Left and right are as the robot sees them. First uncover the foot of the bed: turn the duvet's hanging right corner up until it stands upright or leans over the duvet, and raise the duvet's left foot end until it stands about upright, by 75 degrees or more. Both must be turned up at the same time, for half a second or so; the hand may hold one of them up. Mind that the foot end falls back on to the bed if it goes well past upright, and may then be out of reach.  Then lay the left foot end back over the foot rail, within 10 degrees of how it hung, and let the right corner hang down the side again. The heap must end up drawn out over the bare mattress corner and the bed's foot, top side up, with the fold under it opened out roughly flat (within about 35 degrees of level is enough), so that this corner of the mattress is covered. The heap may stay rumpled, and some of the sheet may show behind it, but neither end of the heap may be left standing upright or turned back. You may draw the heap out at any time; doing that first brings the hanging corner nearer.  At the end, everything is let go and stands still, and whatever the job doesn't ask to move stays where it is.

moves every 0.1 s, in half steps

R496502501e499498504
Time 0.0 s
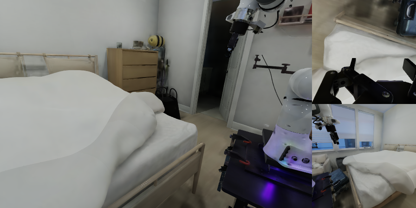C518 R594501456481598505454496411088e692450369

R487506502493502502500e491490514
R472512503487506502500e481480530
R451520507477510505500e468468550
R430526512471516505500e452456572
R411534520465522505500e433446591
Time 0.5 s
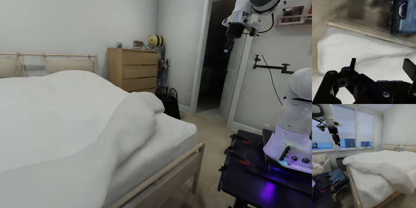C518 R589504455479598496451486414088e688447374

R393544529461526504500e411442605
R382556536456532500500e387440614
R373568544455538495500e365444619
R367582550457544490500e344454618
R364596557459550484500e322466613
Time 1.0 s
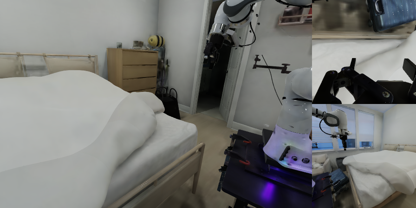C518 R569517459476593473435464433088e670439393

R362612563463554479500e307482603
R364624570470556475500e292500590
R369634576478558471500e283518574
R376642580486560468500e278538556
R381644582493558466500e280558539
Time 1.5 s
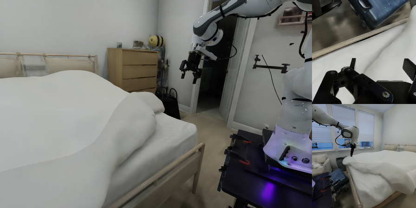C518 R547540467479590463412466467088e636439406

R389644585503558467500e283574517
R392638588512556466500e289590494
R397630585519550468500e301602477
R402616583527544471500e320612464
R408602579532538475500e340616454
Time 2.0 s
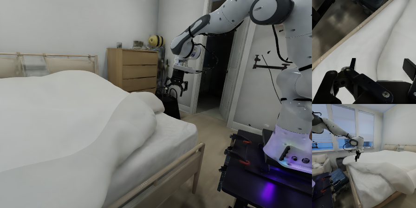C518 R530565479485595473401484497088e603453406

R413586570532534479500e362618447
R416570560533528484500e383614446
R423556552534522486500e402608446
R430544546531518489500e422598450
R437532536528514493500e439586456
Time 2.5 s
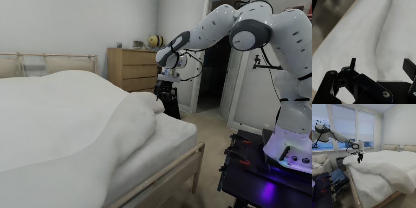C518 R516578485492599492401493510088e584471397

R450522529523512495500e455568466
R464512524518508498500e470548477
R478504520511506499500e483530488
R488498517506504502500
R491494514503504503500
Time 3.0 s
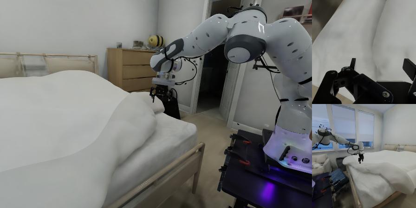C518 R512581488495600500401495512088e578479393

R492494510
R493494508
R494496506
R497498503
R497502503
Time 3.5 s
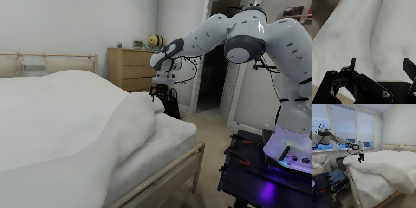C518 R511580489494600500401494513088e578479393

hold
hold
hold
hold
hold
hold
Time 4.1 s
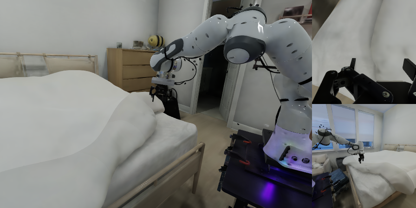C518 R511580489494600501401494513088e578479393

R488524504500500500489
R477548507500498500489
R466572512500498500480
R463586515500498500489
R463588517501498498479
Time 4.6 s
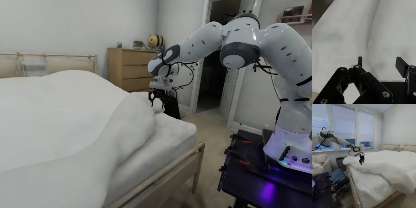C518 R507589490493600500401493513065e576485396

R464586519501498498489
R467578516501498498488
R470568513
R478546509
R484538505
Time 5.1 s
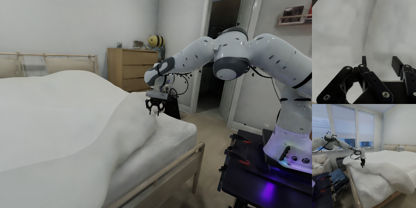C518 R502603492494600501401494512052e572495401

R487532502
R489526501
R492526499
R494524500
R494522498
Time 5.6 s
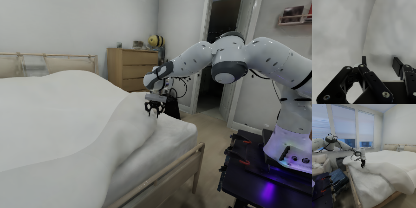C518 R501608492494600501401494512052e572499402

R496516499
R496516499
R496518499
R496520499
R496516499
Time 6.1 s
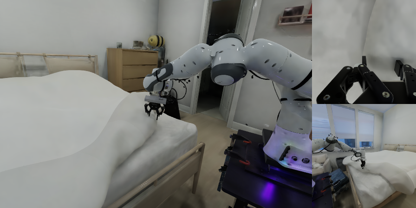C518 R501611493494600501401494512052e571500403

R496510499
R497506497
R497504497
R499504497
R499504497
R501504498
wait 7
R501502498500500500460
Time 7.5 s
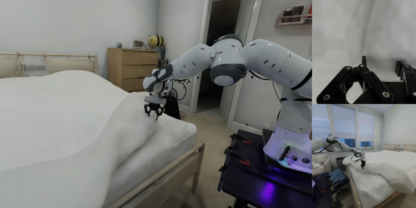C518 R501611493494600501401494512051e571501403

R501502498500500500460
R503502497500500500460
R512506496499500497461
R514506496499500497467
R505508497501498498476
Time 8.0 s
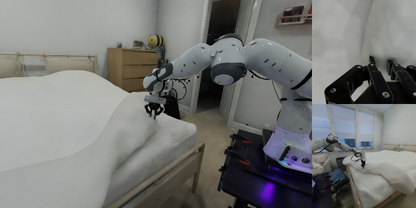C518 R500610493493600501401493513024e572500403

R505508497501498498476
R505508497501498498476
R505508497
R505508497
R505508497
R505508497
R505508497
R505508497
R505508497
R505508497
R505508497
R505506497
R505508497
R505508497
R505506497
R505506497
R505508497
R505508497
R505506497
R508486496499498496490
R508466496500498494490
R516436495499498491490
R526408492499498489490
R548384489498498493490
R573370485499500496490
R604384478497500503490
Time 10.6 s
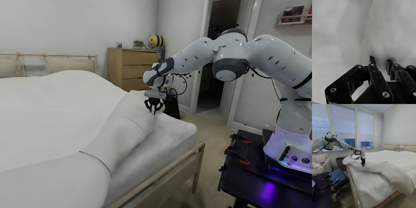C518 R501600493492600503401492512023e573494400

R631406475497500508490
R631432475497500509490
R638462473499500515490
R642482472501498517490
R636492472501498517490
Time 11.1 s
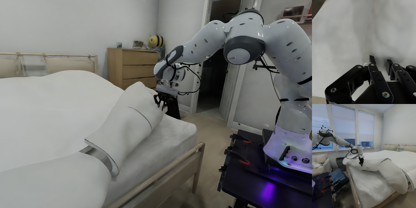C518 R514592491482598504402481512023e578479393

R639504471501498517490
R632512471501498517490
R623516472501498517490
R599508477500498513490
R583506480501498511490
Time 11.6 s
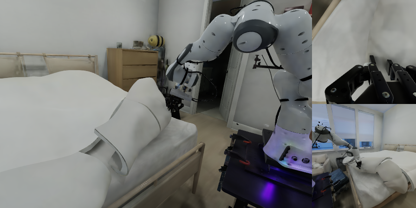C518 R531596488471596505405471512022e583471392

R568504481501498511490
R558504484501498511480
R551504486501498511486
R544502488501498509492
R537498489501498509500
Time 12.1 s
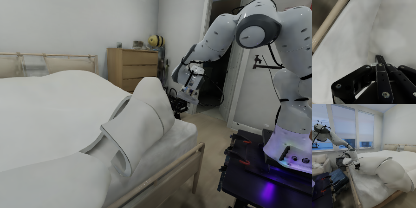C518 R538599486467594506406467512001e585468393

R533494490501496509500
R528492493501496509500
R523490495501498509500
R518484498501498509500
R511478499501498509500
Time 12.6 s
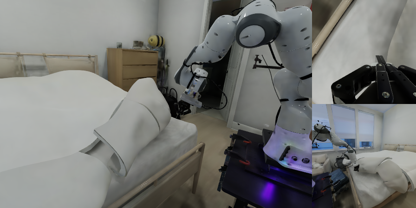C518 R543602485466594506407466511001e585468393

R506476500501498509500
R504474501501498509500
R502474501501498509500
R504474501502498507500
R504476499500498506500
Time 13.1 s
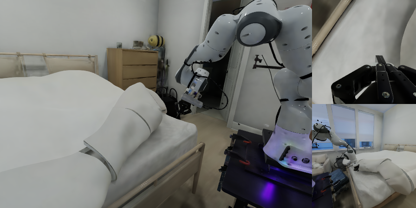C518 R543601485464593506407464511001e586467394

R503482499
R503488499
R502494501
hold
R501504503
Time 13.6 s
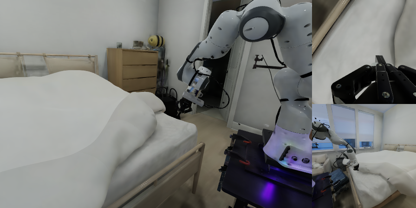C518 R543599485462592505408461511001e589464395

R501506503
R501506503
R501506503
R501506503
R501506503
R499506502
R499504502
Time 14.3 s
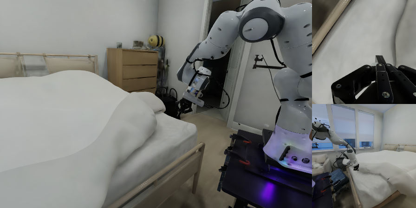C518 R544599485462592505408462510001e589464395

hold
R496500501
R496498501
R496498501
hold
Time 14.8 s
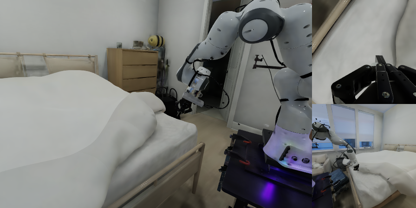C518 R543599485463593506408462509001e588465395

hold
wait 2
R495506503490514505500
R491512508482526511500
R489518515476536515500
R487522521473542518500
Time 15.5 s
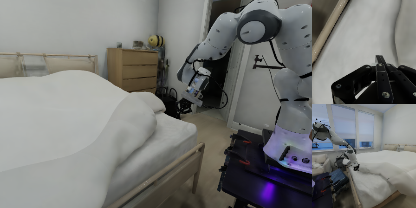C518 R543600486460591503411460524001e587466396

R483524524472544520500
R480524523471544522500
R478524522471544522500
R476524519470544521500
R476524519470544521500
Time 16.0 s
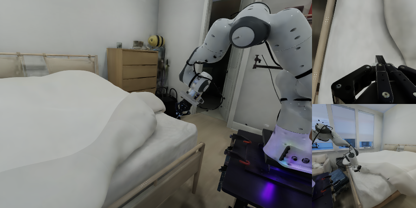C518 R541604489450586499427458554001e586469404

R476522519470544521500
R476522521470546521500
R476522521470546521500
R478522522470546521500
R478522522470544521500
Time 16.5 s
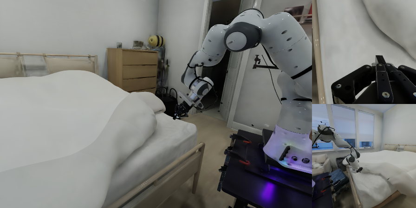C518 R538608492440580498450464579001e585472410

R478522522471544522500
R478522522471546522500
R478522520470546521500
R480522521470546521500
R480520523470546521500
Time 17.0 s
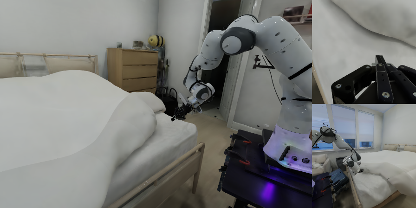C518 R535612495431572502478476595001e584475416

R480520523470546521500
R480520523470546521500
R482520523470546521500
R478524522471544522500
R474528521473540523500
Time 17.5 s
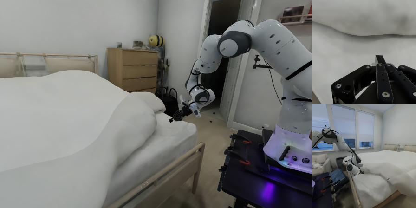C518 R532615498424565510507493600001e584479420

R464536519482528521500
R458544517491518520500
R454548518495510520500
R456548517499506516500
R461544516501504515500
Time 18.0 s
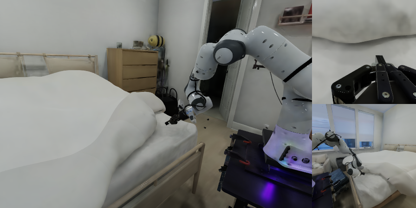C518 R524622500419557512515500599001e582487424

R474530514501504511500
R478524514503504510500
R481518513504504508500
R481516513503504510500
R482516511503504510500
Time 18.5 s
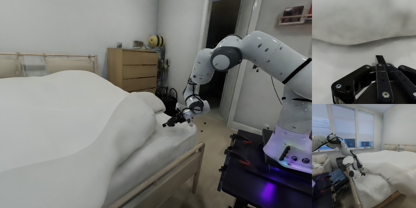C518 R520626500417554512515501599001e580493426

R483516511503504510500
R486516510504504508500
R486516510506504508500
R490512509504504506500
R495508509504504506500
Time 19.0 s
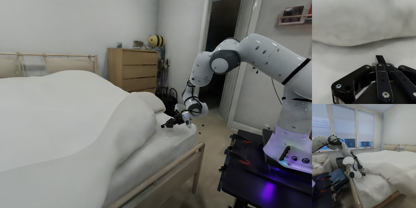C518 R518629501416552512515502599001e580496427

R497504508504504506500
R499500508504504506500
R500500506504504506500
R500500506503504503500
R501500504
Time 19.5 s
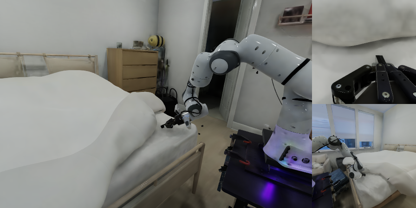C518 R518629502415551514516501599001e580497427

hold
hold
hold
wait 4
R485500501500500500500
R469502504
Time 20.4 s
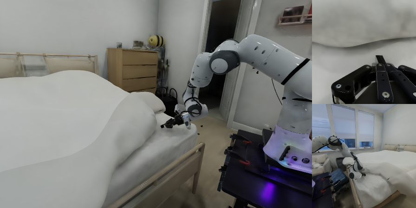C518 R517629502414550514516500599001e580497428

R455504508501500503500
R448510510
R447516512
R449522514498502499500
R449524514
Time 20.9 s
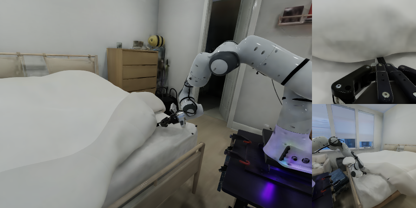C518 R507627503413547515516499599001e580499428

R447526514
R449522514496502499500
R445516513
R438496508499500510500
R435482505498498518500
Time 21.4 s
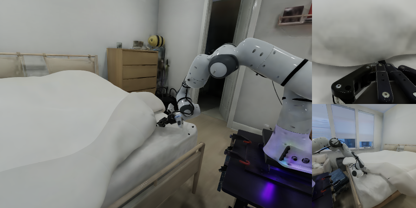C518 R504628505414548516518498598001e579501428

R437462504499498527500
R440442503501498534500
R439422505505496542500e518494529
R441408505507496547500e523488537
R443396506508496551500
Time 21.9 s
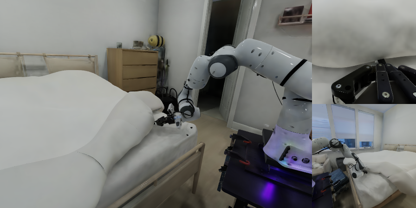C518 R499623506407533516517500598001e581502432

R445386507508498551500
R446380505509498554500
R447382501509500554500e528490537
R448386493507498553500e529496539
R450390491508498551500
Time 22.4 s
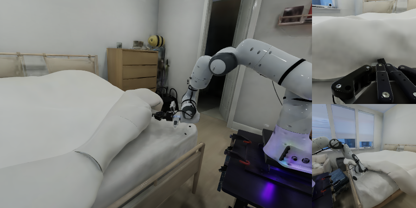C518 R494607508402503518518500598001e585502439

R458416492506496538500
R464448488503496522500
R472474484500496513500
R480488483500496506500
R484492484500496506500
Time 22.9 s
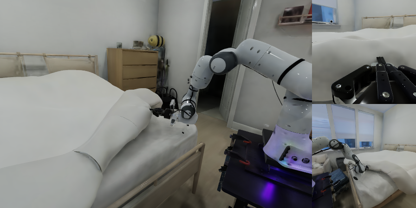C518 R491599509402491519519500598001e587502441

R486494485499496504500
R488498485
R491500489
R491502489e501504503
R493504489
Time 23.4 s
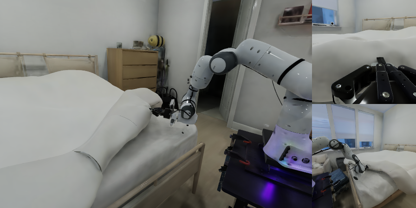C518 R490598508402490518518500598001e587502441

R493504489
R492504491
R492504491
R492504491
R492504491
R492504491
R492504491
R492504491
R492504491
R486502491501496504500
R481500494501496509500
R477502494502496511500
